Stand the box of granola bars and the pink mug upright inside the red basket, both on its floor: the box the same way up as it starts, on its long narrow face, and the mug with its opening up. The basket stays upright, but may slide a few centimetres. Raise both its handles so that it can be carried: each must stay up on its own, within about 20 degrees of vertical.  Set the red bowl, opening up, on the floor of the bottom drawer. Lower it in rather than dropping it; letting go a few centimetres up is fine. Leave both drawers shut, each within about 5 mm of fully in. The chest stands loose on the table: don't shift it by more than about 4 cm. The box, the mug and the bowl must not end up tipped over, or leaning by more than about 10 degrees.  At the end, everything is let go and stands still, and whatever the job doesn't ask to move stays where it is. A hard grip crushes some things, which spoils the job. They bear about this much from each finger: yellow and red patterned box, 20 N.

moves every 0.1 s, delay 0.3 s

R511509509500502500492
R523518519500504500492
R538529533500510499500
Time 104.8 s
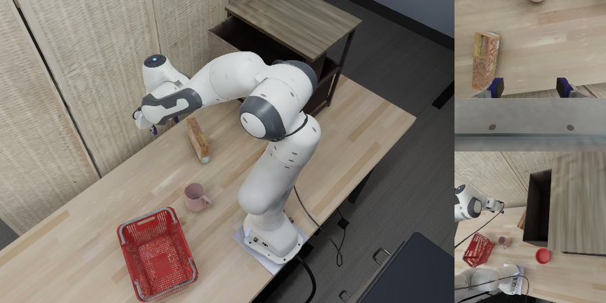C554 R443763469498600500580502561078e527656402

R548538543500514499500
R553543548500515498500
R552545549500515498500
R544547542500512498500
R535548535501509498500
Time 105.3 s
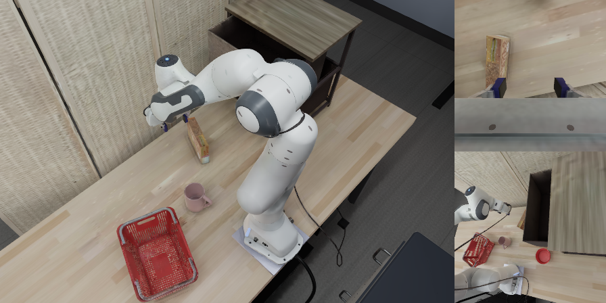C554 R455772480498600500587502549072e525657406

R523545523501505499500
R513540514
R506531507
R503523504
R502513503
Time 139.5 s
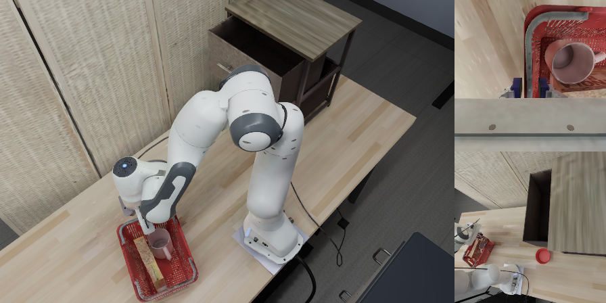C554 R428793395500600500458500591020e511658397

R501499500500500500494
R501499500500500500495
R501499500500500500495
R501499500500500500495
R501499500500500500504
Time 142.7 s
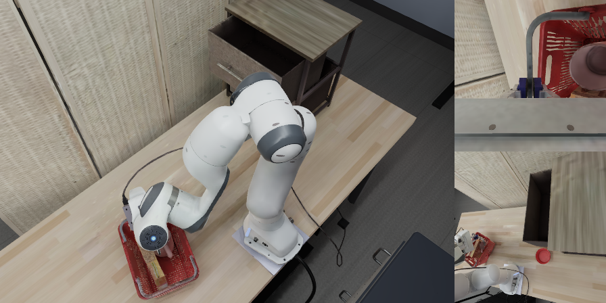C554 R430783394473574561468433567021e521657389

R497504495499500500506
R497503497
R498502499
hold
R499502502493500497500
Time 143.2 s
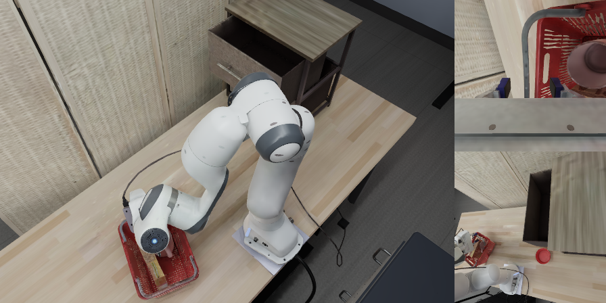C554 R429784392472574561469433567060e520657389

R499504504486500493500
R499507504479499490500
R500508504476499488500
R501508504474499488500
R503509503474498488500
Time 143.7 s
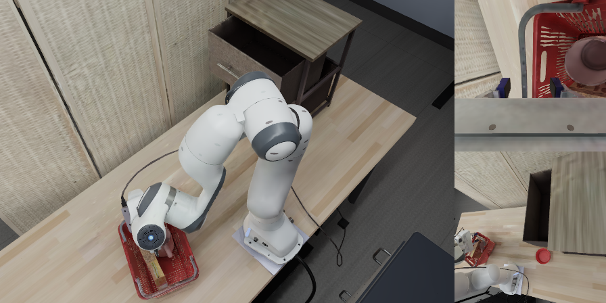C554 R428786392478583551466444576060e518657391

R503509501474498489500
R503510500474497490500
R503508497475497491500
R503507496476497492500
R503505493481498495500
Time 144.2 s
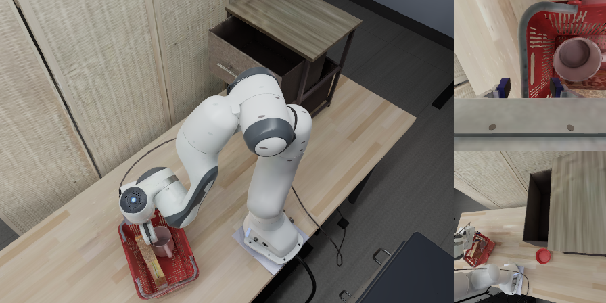C554 R429789393492596525461474588060e517657394

R502502491485498497500
R502499489491498499500
R502497488494498500500
R503493489497498501500
R504491490498499501500
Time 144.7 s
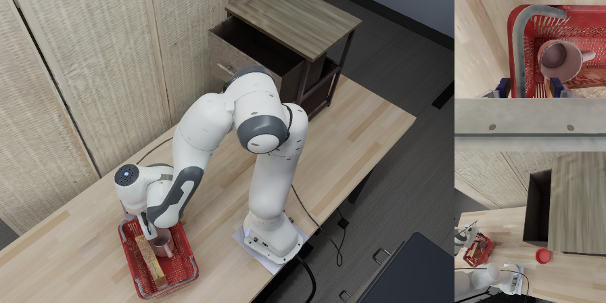C554 R431792389501600502459498591060e515658395

R504487491
R505482492
R505478492
R506475491
R508474488
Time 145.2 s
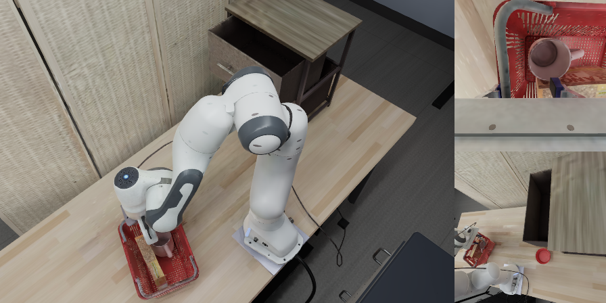C554 R432792386502600501458500591060e515658394

R509474487
R510477486499500503500
R510480488499501503500
R510484490
R510487493
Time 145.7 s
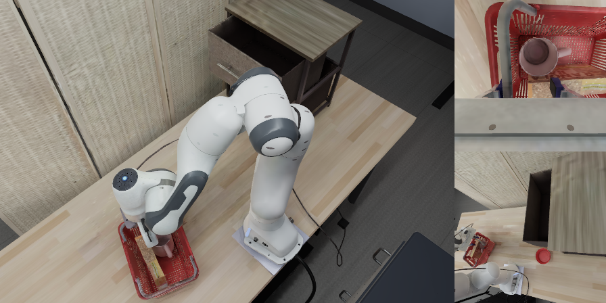C554 R433787381502600501457500590060e520657393

R510489494
R510490494
R510490494
R510491494
R509491496
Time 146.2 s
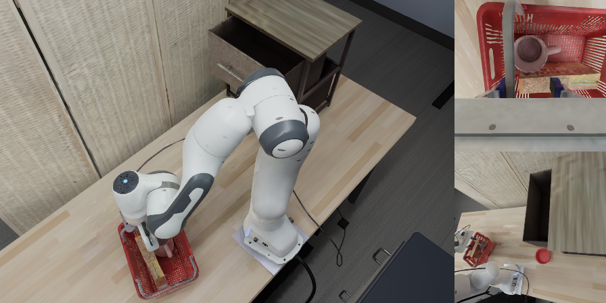C554 R434784376502600501457500590060e524656391

R508492498
R507492500
R507492502
R506492502
R506492502
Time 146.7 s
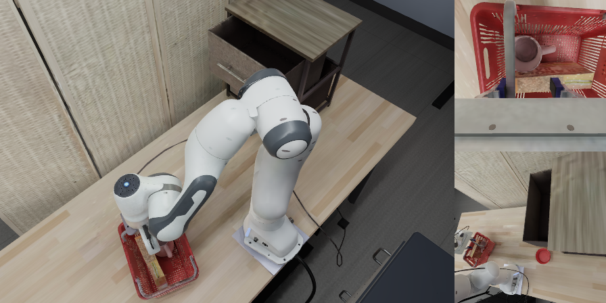C554 R435784375502600501457500590060e526656391

R505493502
R504495502
R502497502
hold
hold
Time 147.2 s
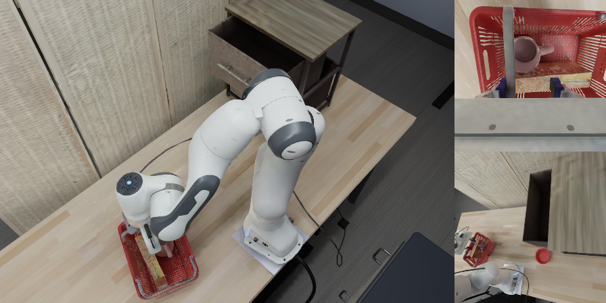C554 R437782375500600500459500591060e528656390

R498502501
R498502500
R498502500
R498502500
R498502500
R498502500
R498502500
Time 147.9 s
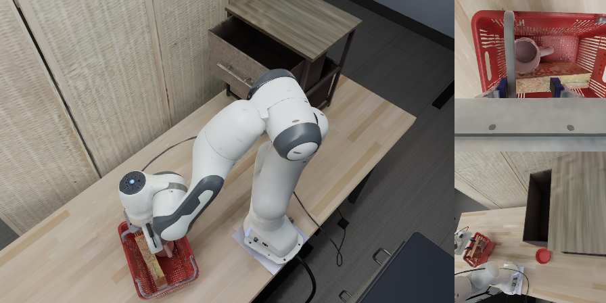C554 R437782375499600501459499591060e531656390

R498501499
R498501499
R498500499
R498499499
R498499499
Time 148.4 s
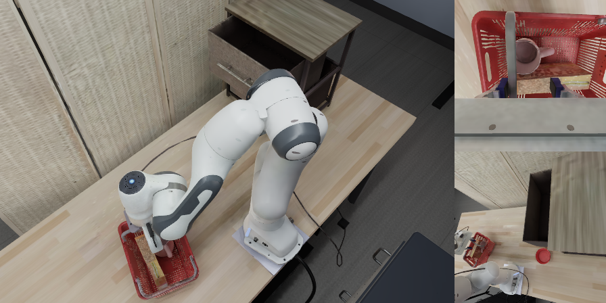C554 R438782375500600500459500591060e530656390

hold
hold
hold
hold
R497488506
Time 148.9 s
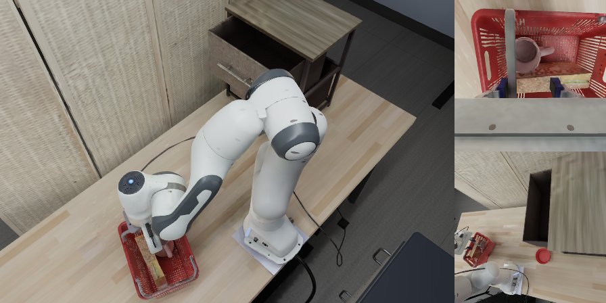C554 R437782375500600500458500591060e531656390

R494475512
R500462502500500500494
R508451491500500500494
R518461475500500501493
R525474464
R530488459501501501500
R532498458502503501500
R532503460502504501500
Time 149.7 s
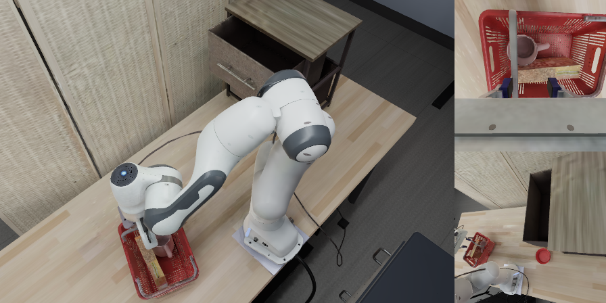C554 R438770369501600498457502590050e538657389

R530505462502504501500
R528509464502504501500
R527512465501504502500
R525515465501504502500
R522523467501504503500
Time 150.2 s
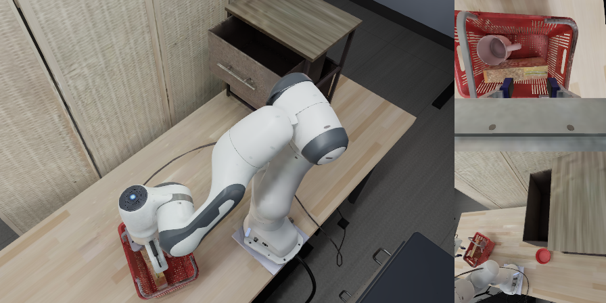C554 R447771352502600499457502590050e543657387

R519529468500504502500
R516532471500504502500
R512527479500503501500
R507526487500503501500
R504525493500503501500
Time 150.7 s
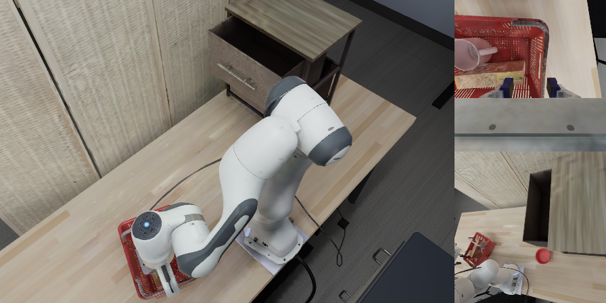C554 R454779339501600500458501591050e540657386

R502524497501503502500
R501522500502502502500
R500519501502502503500
R500516501502502503500
R500514502502502503500
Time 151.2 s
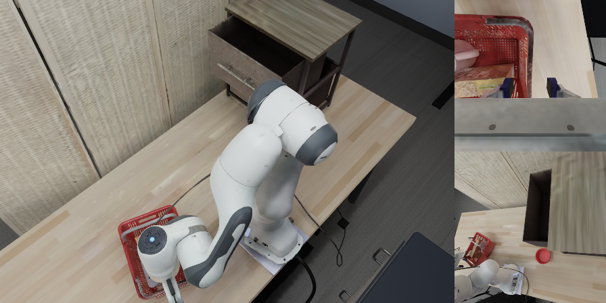C554 R456786336502600499459502591050e532657385

R500513502502502503500
R500512502501502503500
R501511502501501502500
R501508502
R501506503502501503500
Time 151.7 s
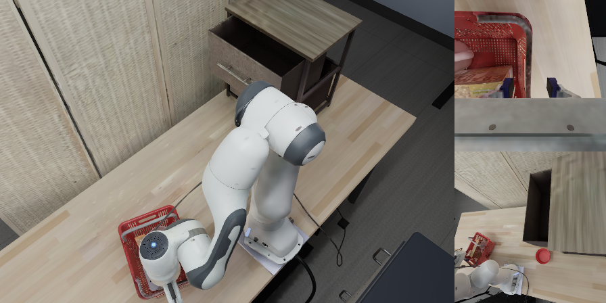C554 R456791335502600499460502591050e526657384

R500504503502502503500
R500502503502502503500
R500502503502502503500
R500501503502501503500
R501502503
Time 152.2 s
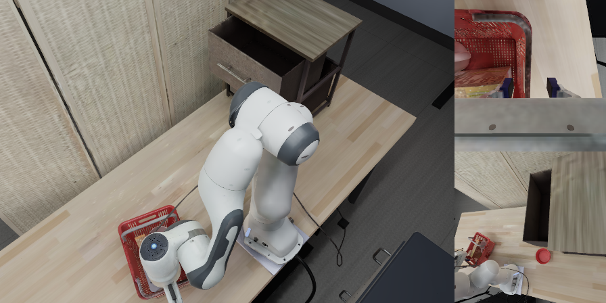C554 R456793335503600498459503591050e523657384

R501501502
R501501502
hold
hold
hold
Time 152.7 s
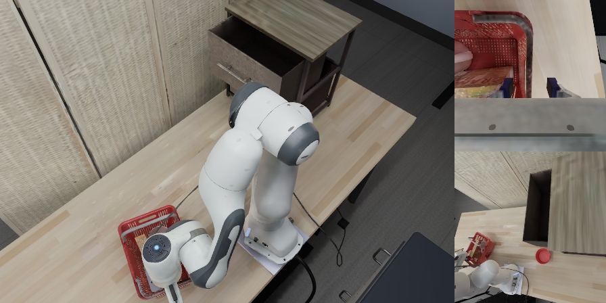C554 R456793336500600500460500592050e523657384

hold
R500499500500500500494
R500499500500500500494
R500499500500500500488
R500499500500500500488
R500499500500500500488
R500499500500500500488
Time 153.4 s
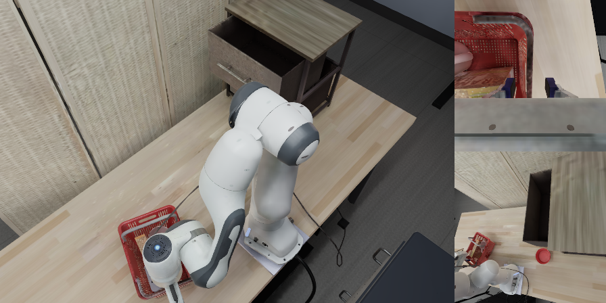C554 R456793336500600500460500592040e523657384

R500499500500500500488
R500499500500500500488
R500499500500500500488
R500499500500500500491
R500499500500500500494
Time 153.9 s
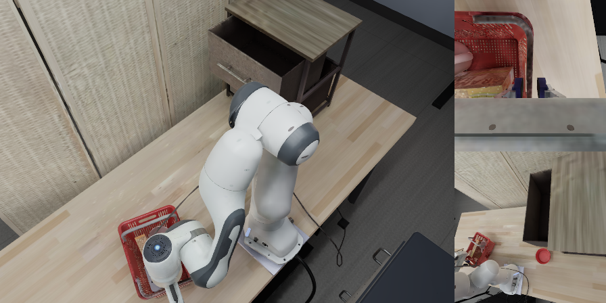C554 R456793336500600500460500592016e523657384

R500499500500500500495
R500499500500500500495
R500499500500500500495
R500499500500500500504
hold
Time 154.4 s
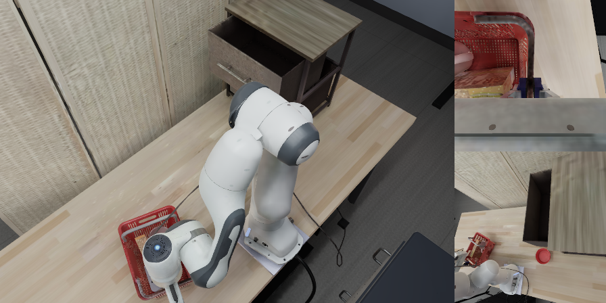C554 R456793336500600500460500592008e523657384

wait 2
R500498500496500498500
R500498500492500497500
R500496500488500495500
R501495501485499494500
R501495502483498493500
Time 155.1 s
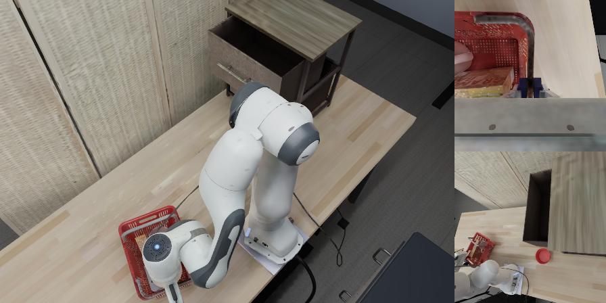C554 R456793336501600497461503592008e524657385

R502494503482498492500
R502494503482497491500
R501494503482497491500
R500494503482498491500
R500494503481498491500
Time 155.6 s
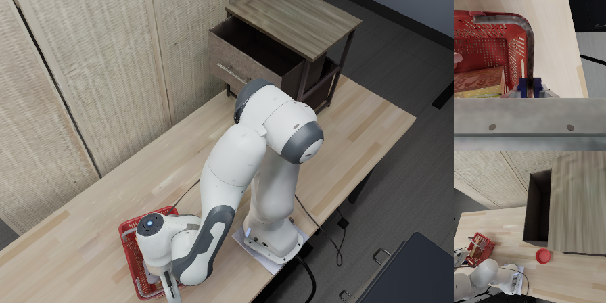C554 R456790336509597476463525590008e526657386

R499494503481498491500
R499494504480498491500
R499495504482499491500
R497496504484499492500
R496497503486500493500
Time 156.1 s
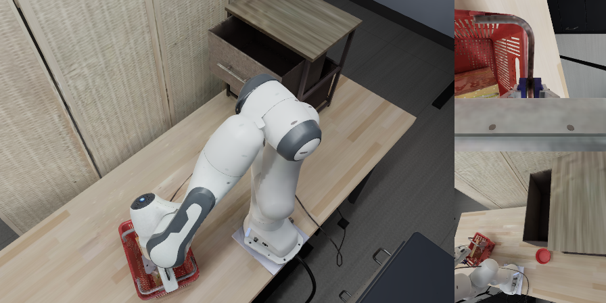C554 R456786337518587455466549580008e526657389

R495498502487500494500
R494501501490500495500
R494503501492500496500
R494504500494500497500
R494504500496500498500
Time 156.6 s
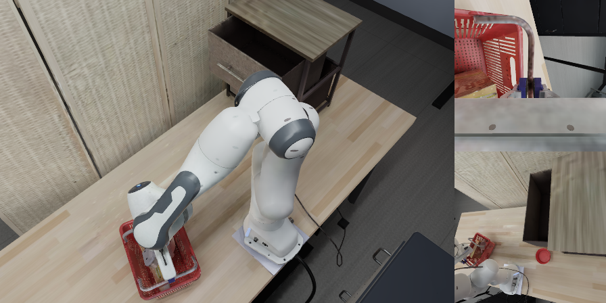C554 R456783339525578442469563571008e525657390

R494505500497500498540
R494504500497500498540
R495505500498500498538
R497506501498500498518
R499505501499500499505
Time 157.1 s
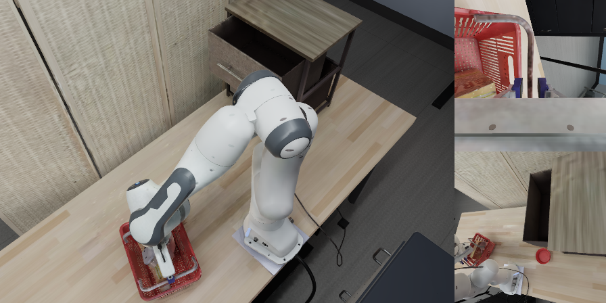C554 R455783338526575439470566569048e522657391

R501503500
hold
hold
R501500499508500504500
R502503497515500507500
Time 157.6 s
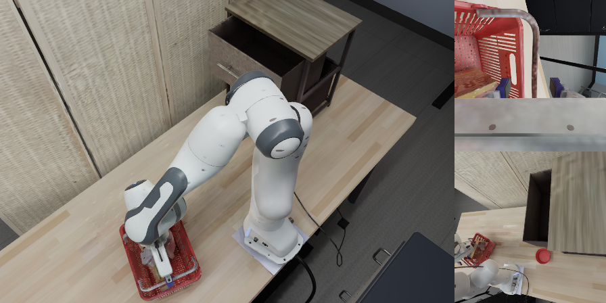C554 R455784339527574438471568568059e519657390

R503506497522500510500
R505507498527500511500
R507507500529501512500
R506507503529501513500
R505507506529502514500
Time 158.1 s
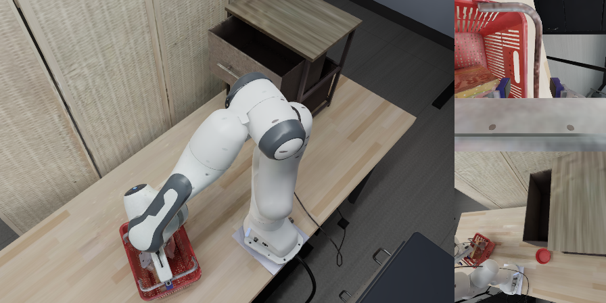C554 R454787337523583449466556576059e520657389

R504507507528502514500
R503506508526502514500
R501505509524502514500
R498503512520502512500
R496502514516502511500
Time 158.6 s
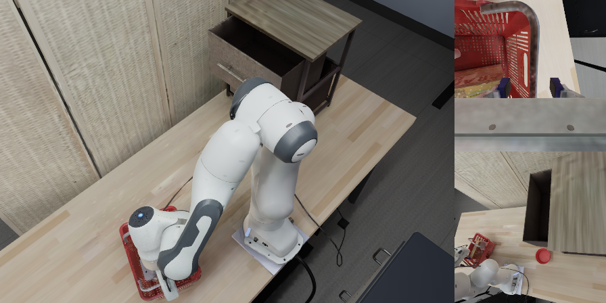C554 R455791337511598483460520590059e524657386

R494500516510502508500
R494498517506501507500
R494496516503501505500
R494493516503501505500
R495488515502500505500
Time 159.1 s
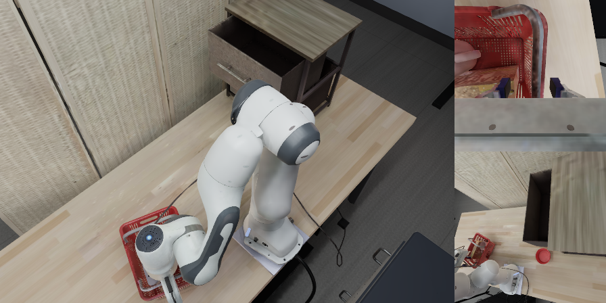C554 R454792341504600498461504592059e524657385

R495484515502499505500
R496481516502498504500
R498480517502498503500
R498480518502499503500
R497480520502499503500
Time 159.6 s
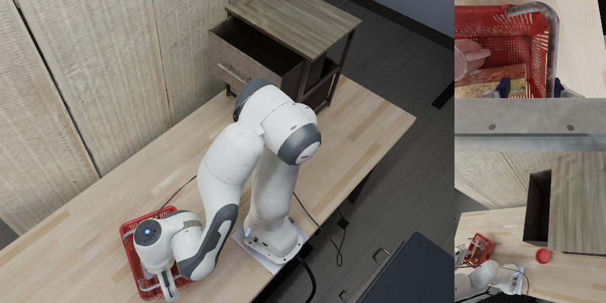C554 R451790344503600498462503592059e526657385

R497482520502499503500
R498485518501499502500
R500488516
R501491513
R501492512
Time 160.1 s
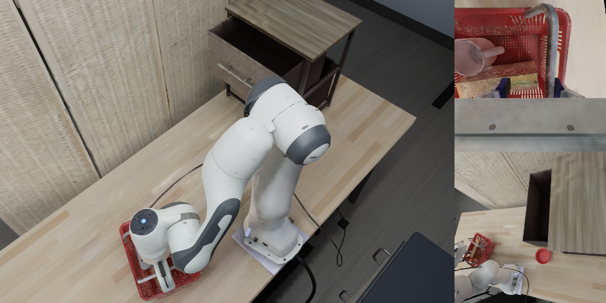C554 R448785350502600499462502592059e532657386

R501493512
R500493513
R500493514
R501494512
R502495509502499502500
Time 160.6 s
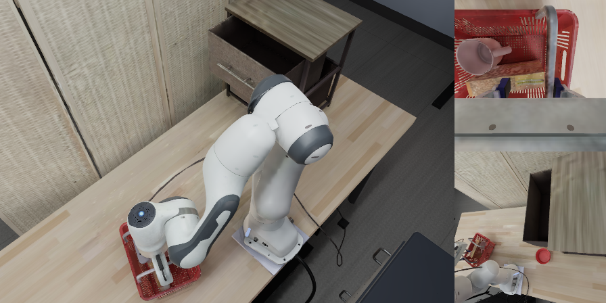C554 R447783353502600498462502592059e533657387

R503495506502499502500
R504495505502498502500
R504495505502498502500
R504495505502498502500
R503496505
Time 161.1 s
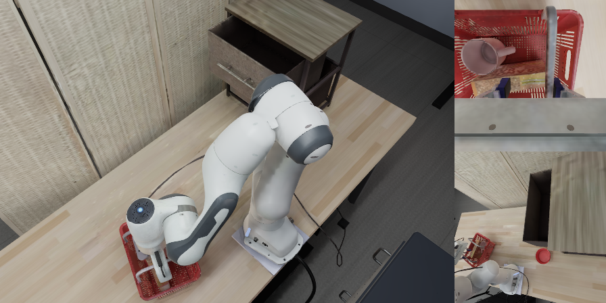C554 R447783354502600498462502592059e534657387

R503497503
R502498501
hold
hold
hold
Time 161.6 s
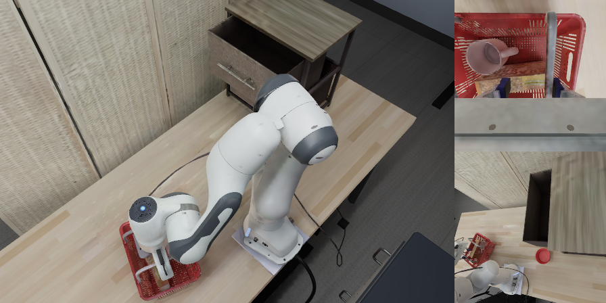C554 R447782356500600500460500592059e536657387

hold
hold
hold
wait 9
R498500499
hold
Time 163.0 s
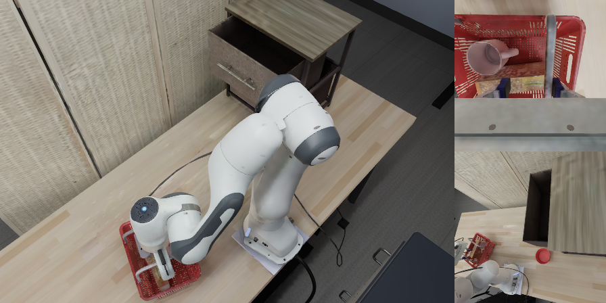C554 R448782356500600500460500592059e537657386

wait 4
R502492495
R505485489
R497464482
R490446476
R469450465
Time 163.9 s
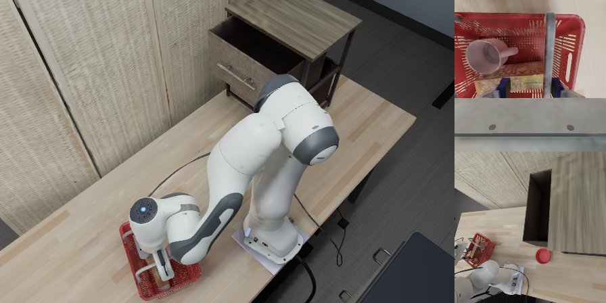C554 R447781355500600500459500591059e537657386

R452462457
R439481451
R431495447499502497500
R426506445498502495500
R422510443497503494500
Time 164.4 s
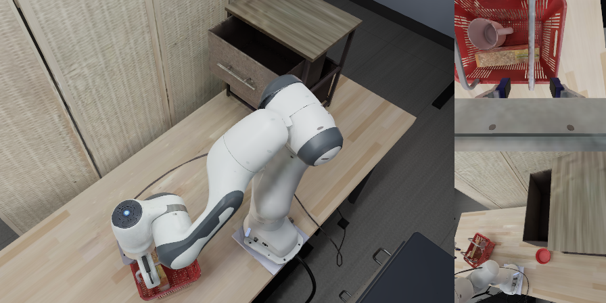C554 R436765343496600502459497591059e532658387

R421513442497503494500
R422514440497503495500
R423516439498502495500
R425518438499502496500
R431518443499502496500
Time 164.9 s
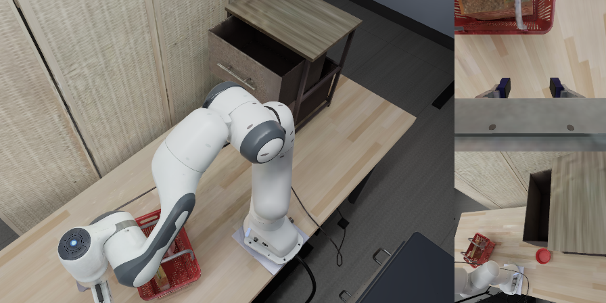C554 R408765325496600501459497591059e501664387

R438518448500502496500
R450515458500501496500
R460512466500501497500
R475509477
R486506485
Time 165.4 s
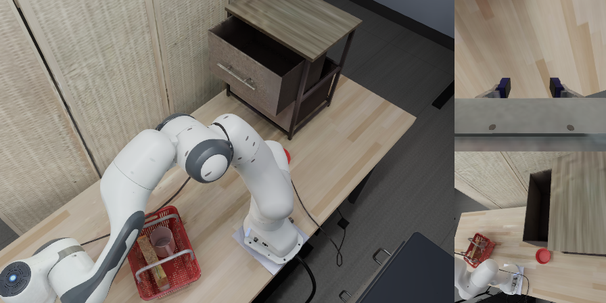C554 R383770306499600499460500592059e475681382

R495504491
R500502494
R502502496
R503502496
R503503496
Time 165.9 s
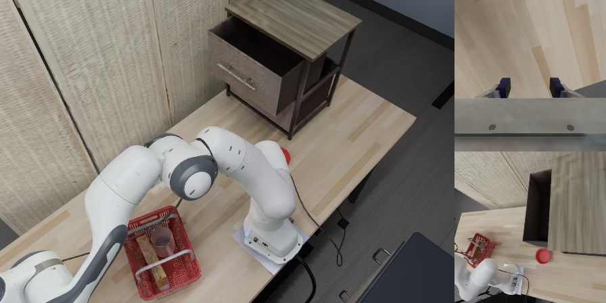C554 R377771303499600498461501592059e468690378

R502502497
R501502499
hold
hold
hold
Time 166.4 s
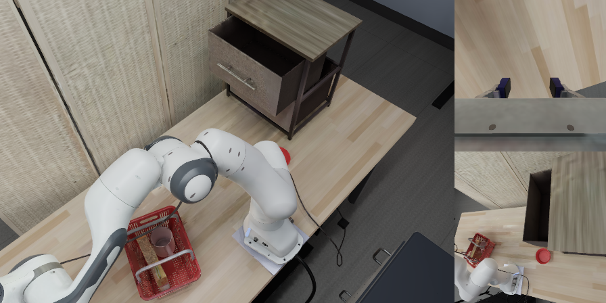C554 R378772301500600500460500592059e468690377

hold
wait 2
R502497519499497497500
R502494538499493494500
R503490563498487491500
R505485582497483489500
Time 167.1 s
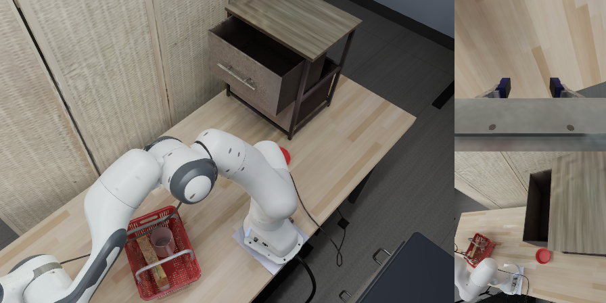C554 R377772302500600500460500592059e468690378

R509482592496480488500
R514481593496479487500
R520483591496478487500
R523484587496478487500
R527486584496478487500
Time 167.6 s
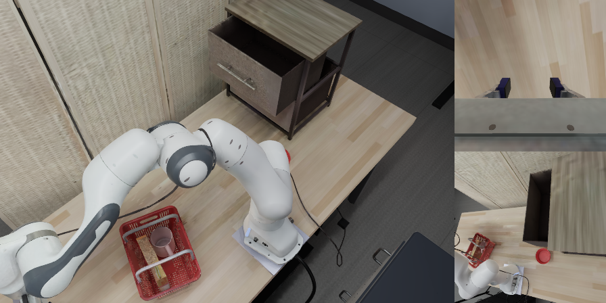C554 R375769330514599499447508584059e468686389

R530487583496477487500
R534487582495477487500
R537488581495477487500
R541489580495477488494
R544489579495477488494
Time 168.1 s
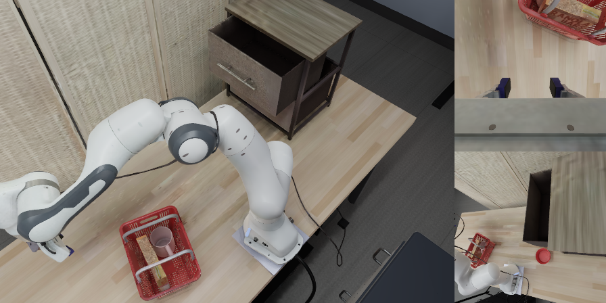C554 R382764368533594503429523566059e473680403

R549491578495477488493
R552492578496477488500
R555493578497477488500
R558494577498477488500
R562496574498476489500
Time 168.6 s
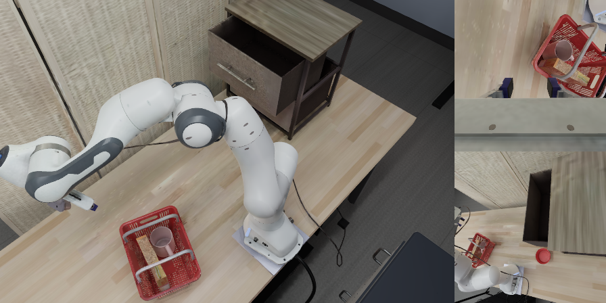C554 R394762395547588505421540547050e479676411

R566496572498476489500
R570497569498476489500
R574497567498477489500
R576497565498477489500
R577498564498477489500
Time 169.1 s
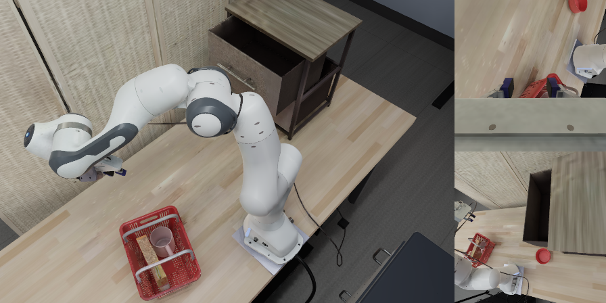C554 R416761426560578516421556523050e491669414

R576500564497477490500
R575501563497476491500
R575501562497476491500
R575501561497476490500
R575501560496476490500
